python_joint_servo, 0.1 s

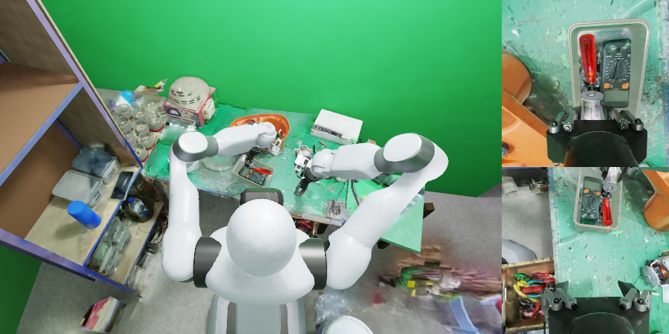R joints 76 58 -134 117 92 -20 -11, 425 -178 135, 23 20 -95, 92 -38 14, 89. L joints -34 -83 89 -66 -10 31 68, 586 46 79, 16 24 -96, -88 47 -3, 39. Camera -199 14 1310, 52 1 -85, 1 -100 -1
right.servo_j([1.319, 1.017, -2.338, 2.044, 1.610, -0.355, -0.198])
right.gripper.move(0.089)
left.servo_j([-0.589, -1.443, 1.561, -1.150, -0.177, 0.539, 1.194])
left.gripper.move(0.039)

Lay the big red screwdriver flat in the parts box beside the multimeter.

right.gripper.move(0.090)
left.servo_j([-0.573, -1.446, 1.565, -1.141, -0.173, 0.537, 1.183])
left.gripper.move(0.000)
